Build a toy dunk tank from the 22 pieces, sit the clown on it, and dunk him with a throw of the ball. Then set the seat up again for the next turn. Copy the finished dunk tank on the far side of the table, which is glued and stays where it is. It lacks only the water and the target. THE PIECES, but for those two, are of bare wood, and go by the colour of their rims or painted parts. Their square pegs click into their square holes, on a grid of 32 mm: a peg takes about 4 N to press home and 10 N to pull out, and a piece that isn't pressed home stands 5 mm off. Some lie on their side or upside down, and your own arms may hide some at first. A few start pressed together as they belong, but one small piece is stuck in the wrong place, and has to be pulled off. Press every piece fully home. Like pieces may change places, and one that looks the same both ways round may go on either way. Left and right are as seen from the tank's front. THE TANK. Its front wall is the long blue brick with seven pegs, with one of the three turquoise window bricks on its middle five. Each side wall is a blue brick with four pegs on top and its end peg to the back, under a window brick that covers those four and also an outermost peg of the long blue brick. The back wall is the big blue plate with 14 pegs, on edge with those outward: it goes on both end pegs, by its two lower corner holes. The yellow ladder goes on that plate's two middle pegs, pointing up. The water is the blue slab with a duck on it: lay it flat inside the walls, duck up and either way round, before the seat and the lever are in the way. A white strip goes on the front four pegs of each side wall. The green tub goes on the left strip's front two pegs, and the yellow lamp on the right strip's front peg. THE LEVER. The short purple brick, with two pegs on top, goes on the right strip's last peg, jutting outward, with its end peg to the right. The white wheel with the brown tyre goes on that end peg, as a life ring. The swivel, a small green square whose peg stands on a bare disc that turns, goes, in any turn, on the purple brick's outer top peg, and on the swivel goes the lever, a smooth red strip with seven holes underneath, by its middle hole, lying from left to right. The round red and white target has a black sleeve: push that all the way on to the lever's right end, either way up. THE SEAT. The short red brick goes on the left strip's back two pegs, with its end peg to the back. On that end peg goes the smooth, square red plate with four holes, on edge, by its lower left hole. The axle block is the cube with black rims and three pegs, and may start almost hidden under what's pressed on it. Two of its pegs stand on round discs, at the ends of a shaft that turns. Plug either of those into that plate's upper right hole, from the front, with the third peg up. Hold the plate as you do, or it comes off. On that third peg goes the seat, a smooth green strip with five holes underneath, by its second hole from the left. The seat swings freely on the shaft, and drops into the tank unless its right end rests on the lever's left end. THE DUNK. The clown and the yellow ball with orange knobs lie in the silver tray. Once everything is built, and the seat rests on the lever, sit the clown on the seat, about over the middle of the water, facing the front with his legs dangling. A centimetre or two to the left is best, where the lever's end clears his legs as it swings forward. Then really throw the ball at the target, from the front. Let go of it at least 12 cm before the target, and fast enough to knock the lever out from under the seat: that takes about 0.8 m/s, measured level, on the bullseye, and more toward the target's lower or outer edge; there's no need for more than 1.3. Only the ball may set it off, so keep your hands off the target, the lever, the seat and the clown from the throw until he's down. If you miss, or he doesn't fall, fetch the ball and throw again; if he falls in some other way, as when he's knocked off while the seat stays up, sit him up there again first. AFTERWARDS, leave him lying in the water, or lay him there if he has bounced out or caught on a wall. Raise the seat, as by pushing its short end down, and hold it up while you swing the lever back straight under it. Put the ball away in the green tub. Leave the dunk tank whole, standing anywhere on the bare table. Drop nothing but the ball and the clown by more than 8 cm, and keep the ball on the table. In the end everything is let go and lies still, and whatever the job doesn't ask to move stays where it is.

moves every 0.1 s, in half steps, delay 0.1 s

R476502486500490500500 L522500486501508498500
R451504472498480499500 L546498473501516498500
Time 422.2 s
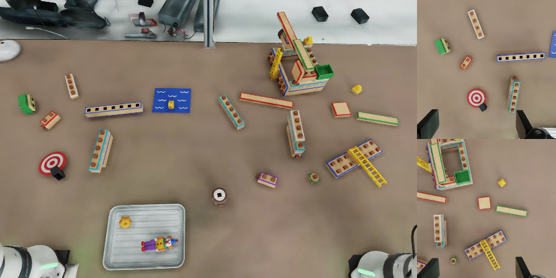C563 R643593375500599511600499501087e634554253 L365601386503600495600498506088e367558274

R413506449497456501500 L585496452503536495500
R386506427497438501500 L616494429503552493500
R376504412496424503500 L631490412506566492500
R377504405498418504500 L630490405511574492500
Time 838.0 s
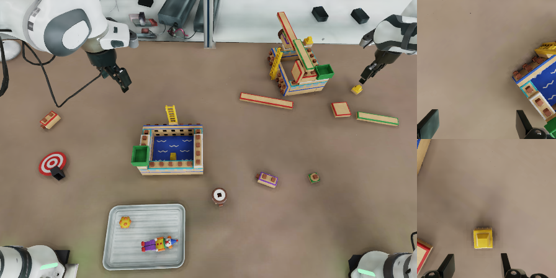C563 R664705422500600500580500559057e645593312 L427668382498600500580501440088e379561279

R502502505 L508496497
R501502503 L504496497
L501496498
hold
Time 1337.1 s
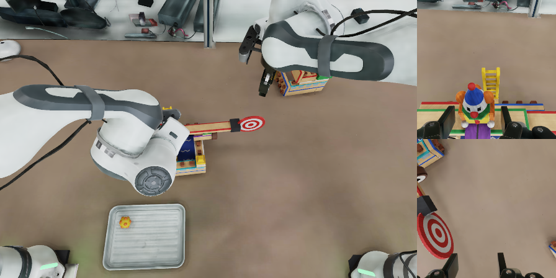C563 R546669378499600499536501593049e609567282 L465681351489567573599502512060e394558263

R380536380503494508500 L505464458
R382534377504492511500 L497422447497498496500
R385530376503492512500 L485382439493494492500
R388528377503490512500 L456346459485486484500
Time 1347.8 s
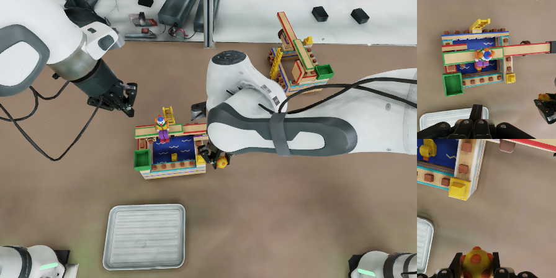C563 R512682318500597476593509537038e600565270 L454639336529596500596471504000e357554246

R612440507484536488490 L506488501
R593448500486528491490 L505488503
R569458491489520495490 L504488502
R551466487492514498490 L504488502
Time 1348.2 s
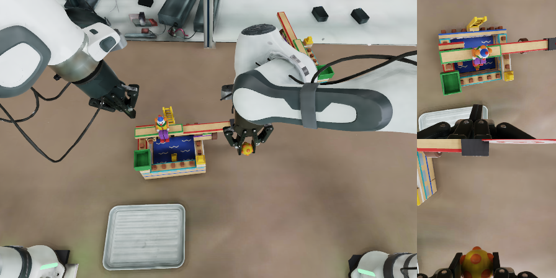C563 R532673326505595469599499515038e607562269 L455638335529596500596471502000e357554246

R532476480493508501490 L504488502
R520480476494504504490 L504488502
R513484473496502505490 L504488502
R510484474496500505490 L503488504
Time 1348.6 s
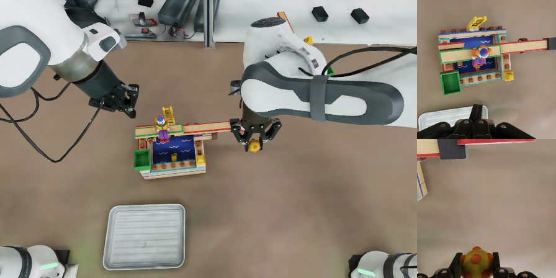C563 R536672327506595468599498510038e609561268 L455638334529596500596471502000e356554246

R509484476496500505490 L503492504
R508484475496500505490 L501496503
R508484475496500505490
R508484475496500505490
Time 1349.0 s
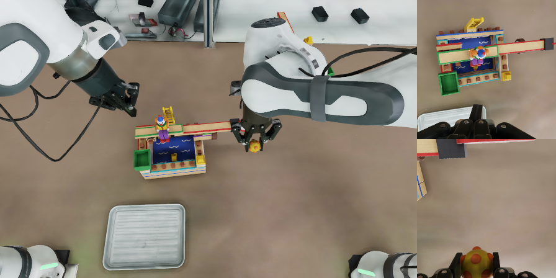C563 R536672327506595468599497510038e609561268 L456637335530595500595470501000e356554246

R508484475496500505490
R508484475496500505490
R507484477496500505490
R504486482496500505490 L496500503
R501492489496500505490
R496496494
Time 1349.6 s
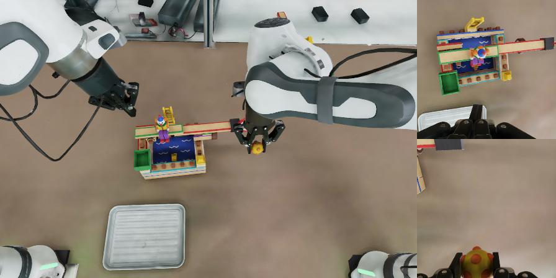C563 R537670324506594468599498510038e610560266 L455637335530595500595470501000e357554246

R495500496
R495500496
R493500497
R493500497
R493500497
R495500497
R495500497
R495500497
R495500497
R504498382
R510500350
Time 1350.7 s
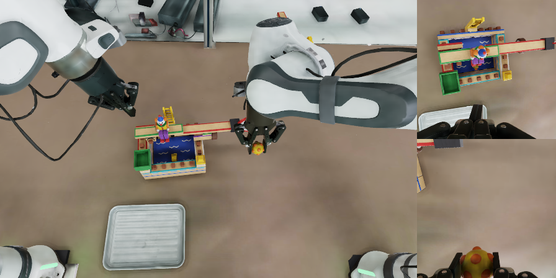C563 R537670323505594466600498510038e612559264 L455637335530596500596470501000e357554246

R527498231
R530496277505502503490
R514494485510504503490
R510494585509504504490
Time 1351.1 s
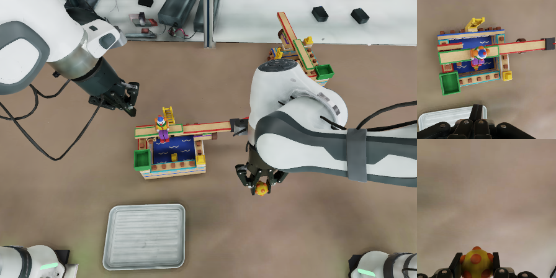C563 R538670292506593463599499512038e619555253 L455637335529596500596471501000e357554246

R484498736505506504490
R481514742
R464522778499496493540
R462532755498494490540
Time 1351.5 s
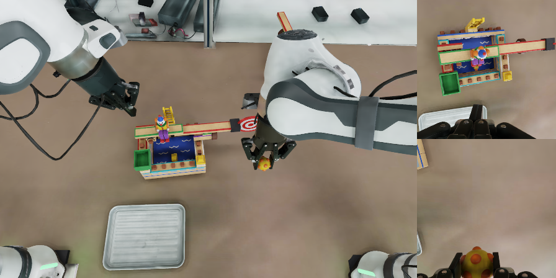C563 R540665315498594466600504507038e618556258 L456637335529596500596471501000e357554246

R452528761498492490540
R458530762501492489540
R471488695503492490528
R482450625503492490515
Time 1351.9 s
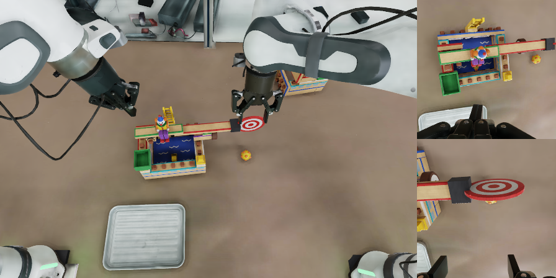C563 R535665349499594465600504507078e605567279 L456637335529596500596471501000e357554246

R489454564503492490500
R493468532504494491500
R500494522507494490500
R505514518505496489500
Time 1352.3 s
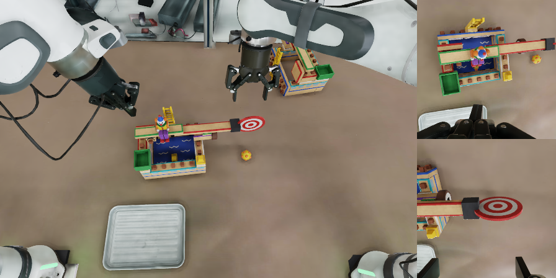C563 R532657359499593464600505508087e601574287 L456637335529596500596471501000e357554246

R506524516505496489500
R506524516505496489500
R506524516505496489500
R504524515505496489500
R504524515505496489500
R504524515505496489500
R504524515505496489500
R504524515505496489500
R500520513503498493500
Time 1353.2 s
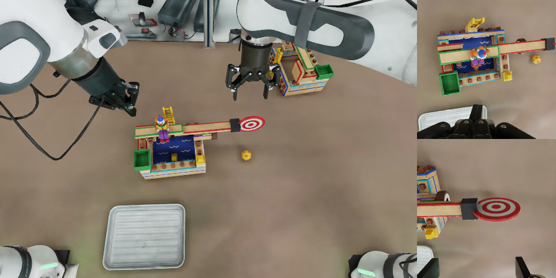C563 R533657359501594465599503510087e601574287 L456637335529596500596471501000e357554246

R498516514
R498508513
R499502511
R500498509
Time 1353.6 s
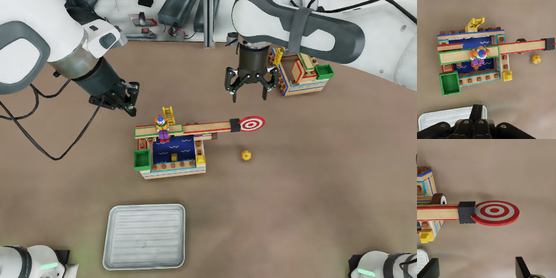C563 R533660360503594465599501511087e600576288 L456637335529596500596471501000e357554246

R500498509
R501500507
R501500507
R502502505
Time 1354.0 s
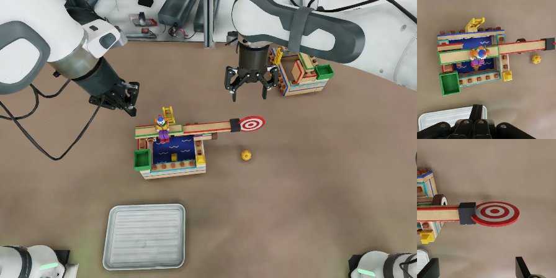C563 R533659360503594466599501511087e600576288 L456637335529596500596471501000e357554246

R502502505
R502502505
R502502505
R500502504
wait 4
R504488520495502511500 L521516499506512501540
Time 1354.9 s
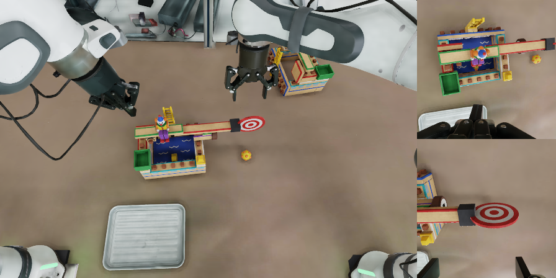C563 R533660361503594466599500510087e600576289 L456637335529596500596471501000e357554246

R507476537491502522500 L540530499510522503540
R509462555483502545500 L568552502517540506540
R507454563476504564500 L591572504522554509540
R508450571473504578500 L603582507527566513540
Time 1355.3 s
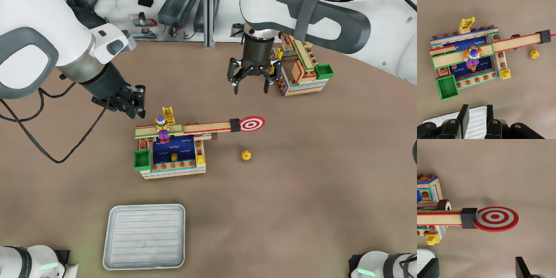C563 R534657366494593464599510509087e602577291 L460639334529596501595472487030e360554248

R506448571473506584500 L603584512531572515540
R499448566477506584500 L598576518532574517528
R492448563481506582500 L592566522532576517516
R488450557485506573500 L585558526533578520500
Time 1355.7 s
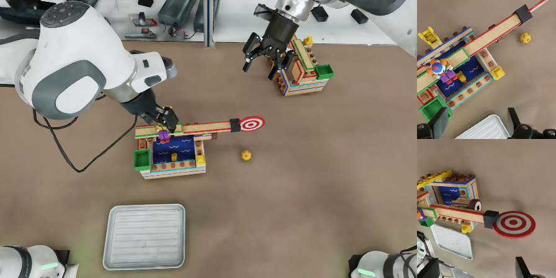C563 R538650377459579454589546501087e611581300 L474651332525597503584480450073e371554253

R487448554488504565500 L581556526533578520500
R486452549492504554500 L579554525533578520500
R487452545494504546500 L580554523530578521500
R487460532496502531500 L578552522529578523500
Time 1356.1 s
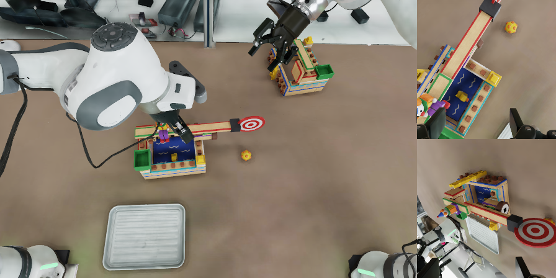C563 R539646385439562451573568495087e617586306 L485659333519598507558494418075e383555258

R487468518498500523500 L580552523529580523500
R486472511500500518500 L580552523527580522500
R486472506498500517500 L580554523526580524500
R487474505499502515500 L580554523525580526500
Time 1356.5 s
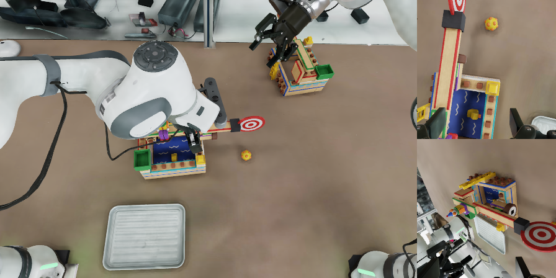C563 R539645387435558451569572494087e618589309 L494666333513599510520508402075e394558261

R489476504499502515500 L581552521524580525500
R491476505499502515500 L583554520523580526500
R491476505499502515500 L582554519522580528500
R491476505499502515500 L582554519519580529500e582558537
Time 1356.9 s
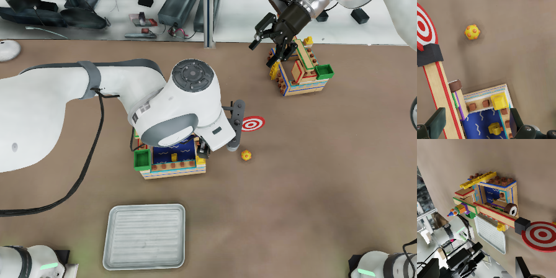C563 R538644387435558451569572495087e618589309 L505674334507599515477516404075e405564265

R491476505499502515500 L583556520519580529500e581564539
R491476505499502515500 L587558522517578530500
R494482504498502513500 L587560526517578530500
R498490504498502508500 L594566525514578531500
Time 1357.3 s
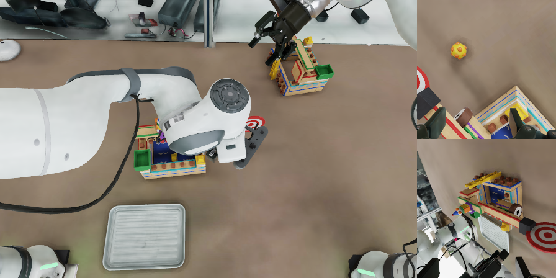C563 R537642388433556451566575494087e618589309 L515681333501598519438516423075e415571269

L601570524513578533500
L609574523511574532500
R497500496 L612578525512570530500
R497500496 L594582530511554523500
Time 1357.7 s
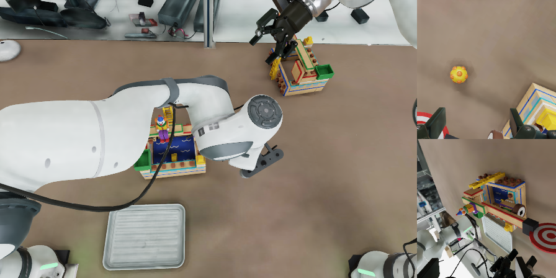C563 R538641388432554451565576493087e619589309 L528691333495597522411506454075e427583273

L575584534510538516500
L551572533511522510500
L530556530511512505500
L519530525512506503500
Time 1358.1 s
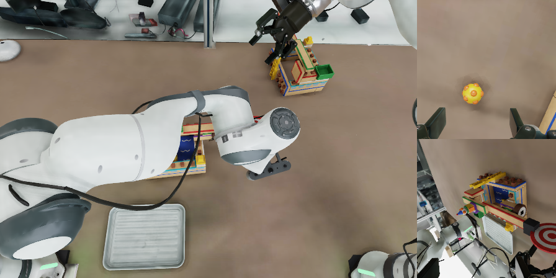C563 R537641388431554451565576493087e619590309 L536703336492597523404500471075e435597277

L515512520512506503500
L511500519511506501500
L510498516510506503500
L508500515510504503500
